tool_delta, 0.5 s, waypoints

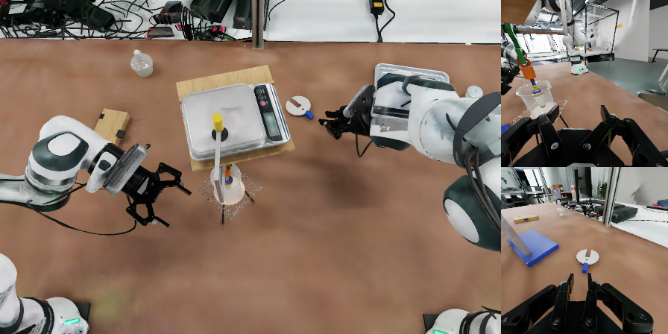R 231 961 610, -64 59 49, 62 2 78, 33. L -177 820 262, 81 34 -47, -50 1 -87, 88. Camera 1023, -1 91 42, 100 1 0

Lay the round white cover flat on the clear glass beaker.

R497507510496501500499 L499501500500500500499
